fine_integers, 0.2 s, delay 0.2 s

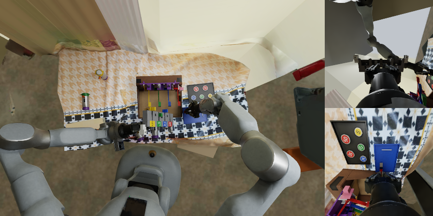R 475 -155 32, -13 38 -92, -95 -30 1, 7. L 376 -19 319, 33 -83 46, 9 -46 -88, 13. Camera 364 -40 1082, 10 2 -99, 18 -98 0
47543,-15550,3195,-23071,16932,4925,654,37628,-1884,31910,-3447,14729,-24618,1324

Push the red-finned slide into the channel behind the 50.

47854,-15108,13425,-21681,18263,5974,0,37624,-1885,31897,-3456,14757,-24609,0
